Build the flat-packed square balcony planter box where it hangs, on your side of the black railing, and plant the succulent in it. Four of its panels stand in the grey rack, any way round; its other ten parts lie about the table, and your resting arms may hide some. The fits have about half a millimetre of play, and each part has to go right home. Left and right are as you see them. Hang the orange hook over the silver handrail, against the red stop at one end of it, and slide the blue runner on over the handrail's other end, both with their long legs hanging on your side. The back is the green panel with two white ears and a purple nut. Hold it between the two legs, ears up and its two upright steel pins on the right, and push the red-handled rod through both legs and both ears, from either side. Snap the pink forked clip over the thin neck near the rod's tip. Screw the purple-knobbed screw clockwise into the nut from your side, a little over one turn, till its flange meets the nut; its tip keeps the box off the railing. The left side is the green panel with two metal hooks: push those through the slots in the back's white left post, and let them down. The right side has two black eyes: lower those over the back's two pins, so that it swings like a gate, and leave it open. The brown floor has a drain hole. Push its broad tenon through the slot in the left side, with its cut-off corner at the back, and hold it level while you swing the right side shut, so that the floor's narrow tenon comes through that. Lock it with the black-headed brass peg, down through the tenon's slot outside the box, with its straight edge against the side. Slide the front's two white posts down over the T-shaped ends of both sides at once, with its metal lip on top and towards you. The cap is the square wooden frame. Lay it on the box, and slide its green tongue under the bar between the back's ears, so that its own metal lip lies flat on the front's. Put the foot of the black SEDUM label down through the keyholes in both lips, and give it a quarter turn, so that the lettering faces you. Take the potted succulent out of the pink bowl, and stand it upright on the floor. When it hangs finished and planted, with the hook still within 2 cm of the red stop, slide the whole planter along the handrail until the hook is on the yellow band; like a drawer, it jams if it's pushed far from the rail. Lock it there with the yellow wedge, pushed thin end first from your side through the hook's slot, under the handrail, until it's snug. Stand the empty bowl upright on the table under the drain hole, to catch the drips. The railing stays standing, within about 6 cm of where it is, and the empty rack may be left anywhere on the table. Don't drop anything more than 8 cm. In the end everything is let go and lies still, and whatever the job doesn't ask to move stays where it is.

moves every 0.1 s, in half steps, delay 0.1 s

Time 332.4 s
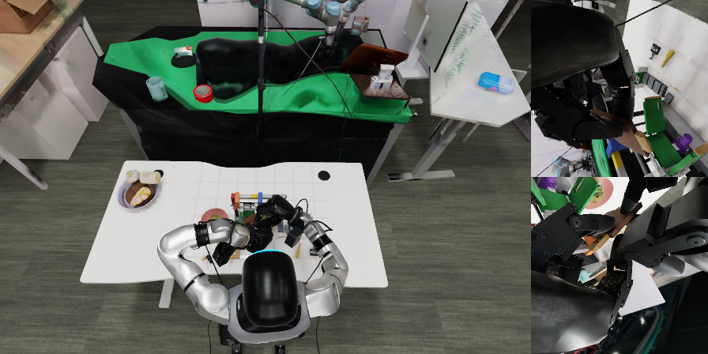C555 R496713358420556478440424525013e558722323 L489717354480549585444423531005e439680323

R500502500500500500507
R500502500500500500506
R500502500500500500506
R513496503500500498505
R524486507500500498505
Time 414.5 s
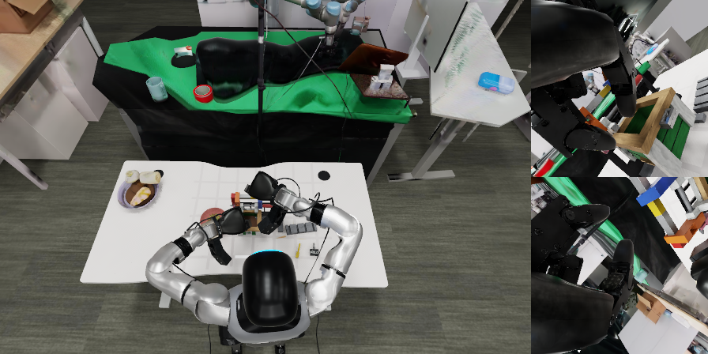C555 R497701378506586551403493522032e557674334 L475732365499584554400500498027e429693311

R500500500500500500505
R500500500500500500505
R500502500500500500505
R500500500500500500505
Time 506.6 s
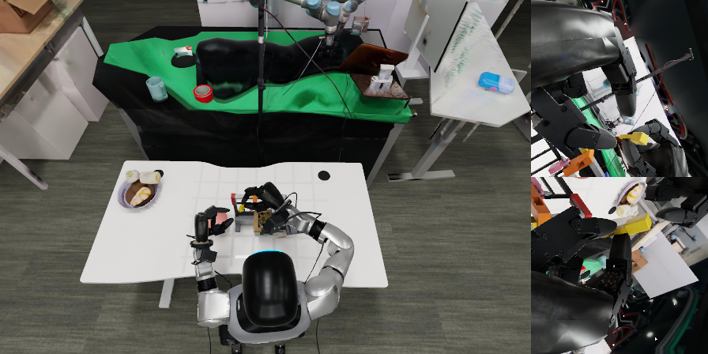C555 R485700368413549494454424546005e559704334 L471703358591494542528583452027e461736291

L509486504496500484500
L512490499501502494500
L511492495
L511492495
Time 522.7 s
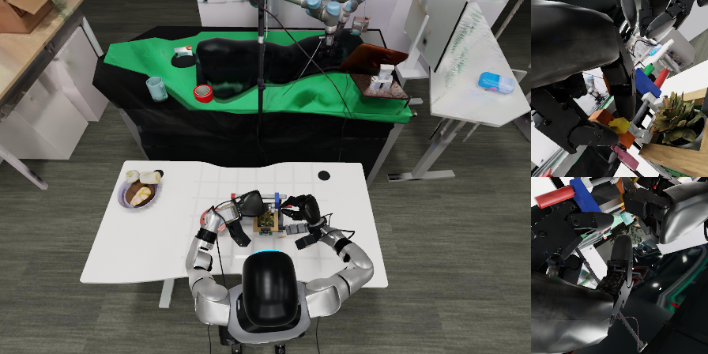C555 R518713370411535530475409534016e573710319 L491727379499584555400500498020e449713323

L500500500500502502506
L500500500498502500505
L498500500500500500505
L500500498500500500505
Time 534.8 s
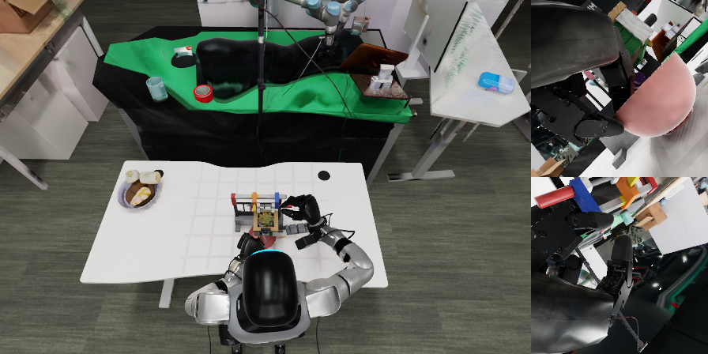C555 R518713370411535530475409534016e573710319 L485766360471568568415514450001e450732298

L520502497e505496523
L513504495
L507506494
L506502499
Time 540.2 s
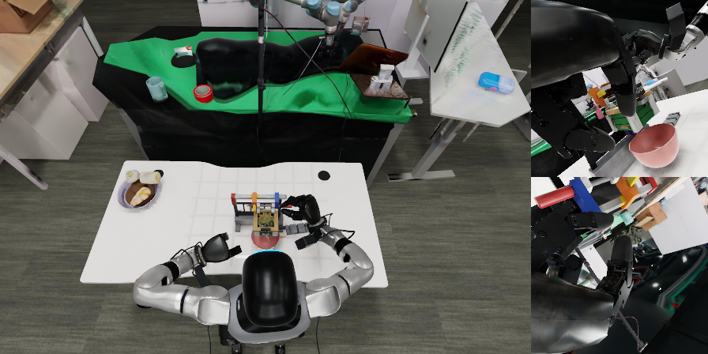C555 R518713370411535530475409534017e573710319 L472741344536580547408539504029e425697299

L524546544502464473500
L526552541500462475500
L533554535499462478500
L536554531499462480500
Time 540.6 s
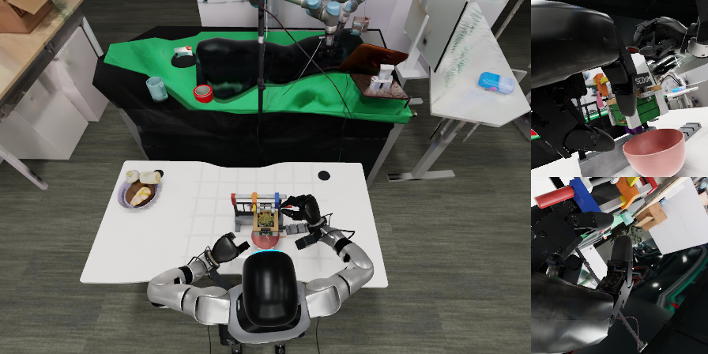C555 R518713370411535530475409534017e573710319 L481751349541574553417555487029e430710302

L518536523499472488500
L521532518500472490500
L534534515497470488500
L533530511497474488500
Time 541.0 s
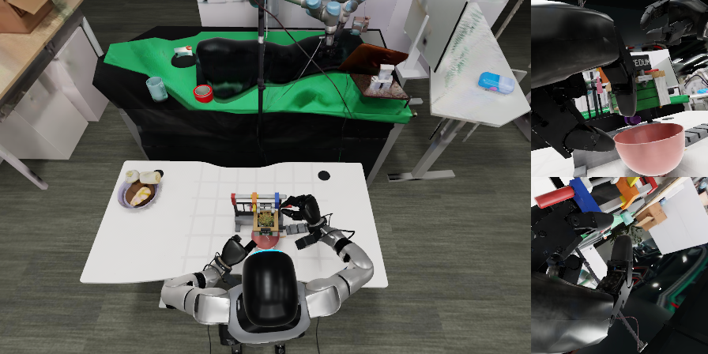C555 R518713370411535530475409534017e573710319 L490757350540571558427563474029e437720302

L525524511497476495500
L524520507497480495500
L531518503496482493500
L521514503497486495500
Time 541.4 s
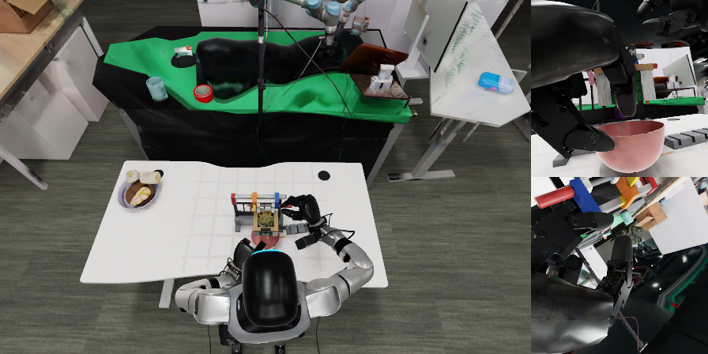C555 R518713370411535530475409534017e573710319 L496760351538570561433566465029e444727301

L512512509498488499500
L511510512498492499500
L508510515498494499500
L507506513
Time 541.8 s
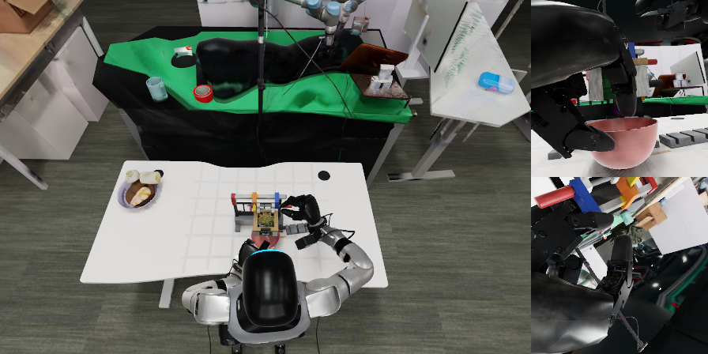C555 R518713370411535530475409534017e573710319 L498762352535570562436566461029e448730301

L504502516
L502500518
L500500518
L501500514
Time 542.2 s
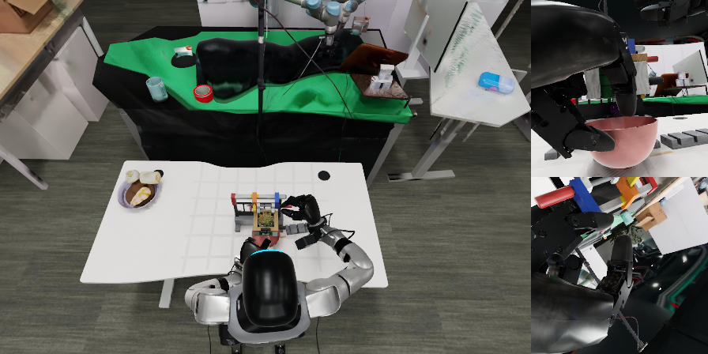C555 R518713370411535530475409534017e573710319 L499763354534570562437566460030e450730302

L500500508
L499500506
L499500504
L499500504
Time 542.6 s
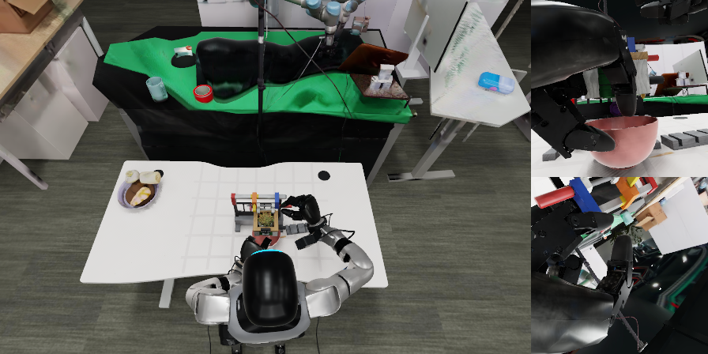C555 R518713370411535530475409534017e573710319 L499763355534570562437566460030e451730303

hold
hold
hold
hold
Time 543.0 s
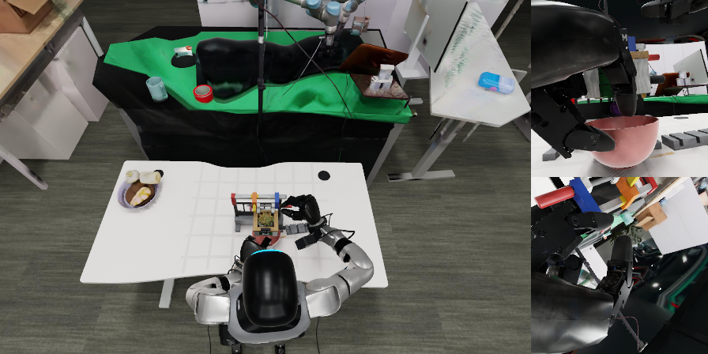C555 R518713370411535530475409534017e573710319 L499763356534570562437566459030e451730303

hold
L500500492
L498500484
L499500480
L501500477
L499502478
L499500478
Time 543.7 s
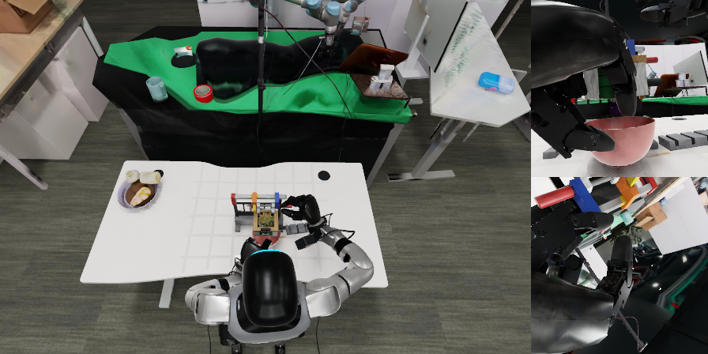C555 R518713370411535530475409534017e573710319 L500762353535570562438567459030e450730301

L501500479
L501502485
L502502489
L500502492
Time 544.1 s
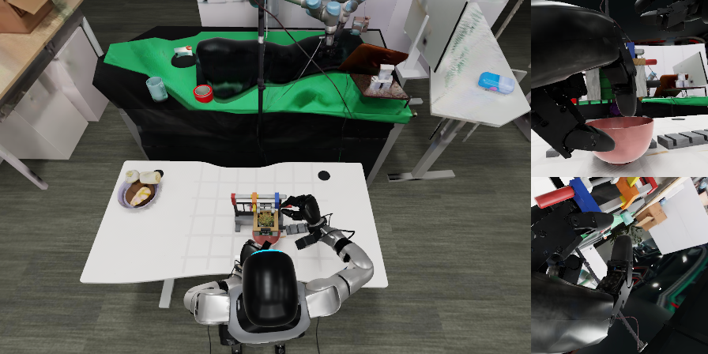C555 R518713370411535530475409534017e573710319 L500762352535570562438567460030e449731300

L500502492
L500504492
L502504491
L501502494
hold
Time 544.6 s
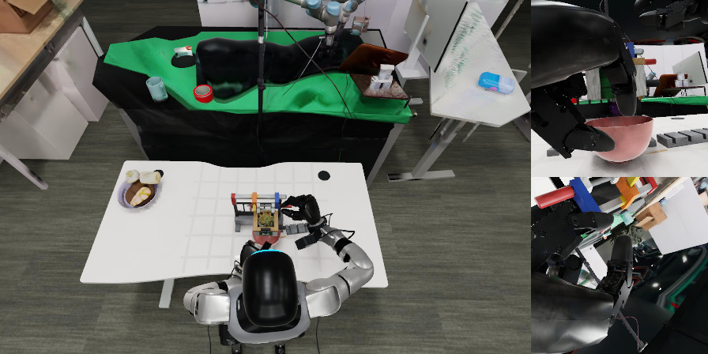C555 R518713370411535530475409534017e573710319 L500762351535570562438567460030e449731300

hold
hold
hold
hold
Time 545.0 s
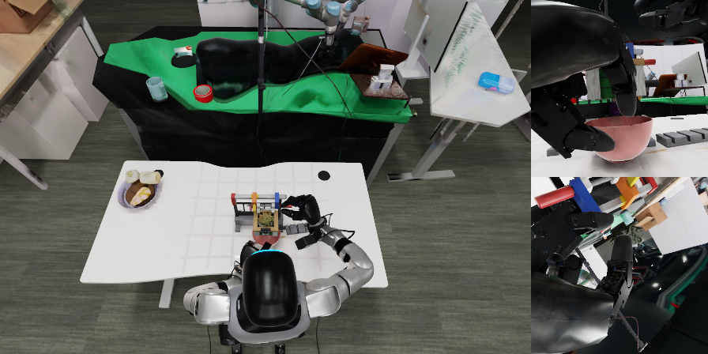C555 R518713370411535530475409534017e573710319 L500762351536570562438567460030e449731300

hold
hold
hold
hold
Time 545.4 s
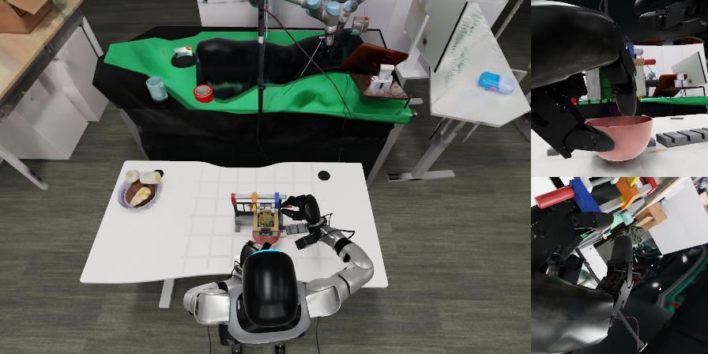C555 R518713370411535530475409534017e573710319 L500762350536570562438567460030e449731300

hold
hold
hold
hold
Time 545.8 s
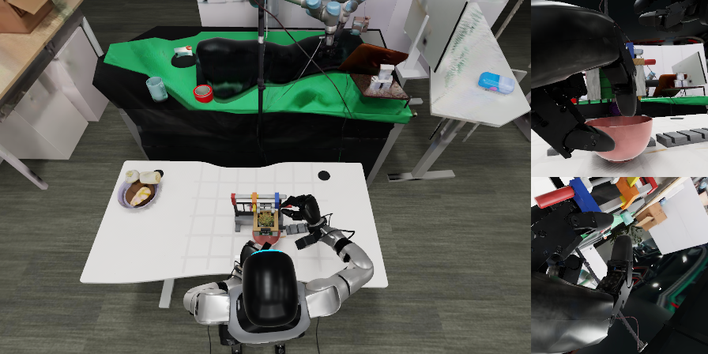C555 R518713370411535530475409534017e573710319 L500763350536570562438567460030e449731300

hold
hold
hold
hold
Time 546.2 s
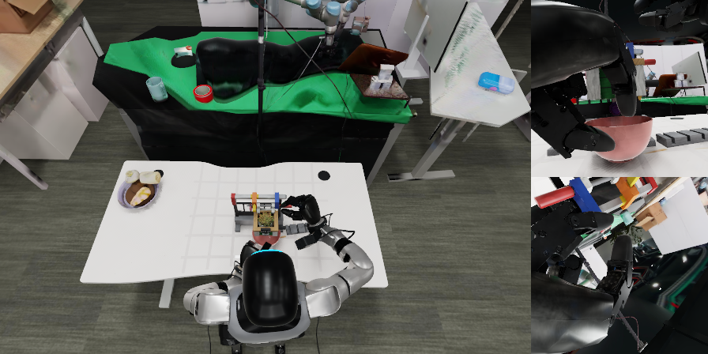C555 R518713370411535530475409534017e573710319 L500763350536570562438567460030e449731300

done
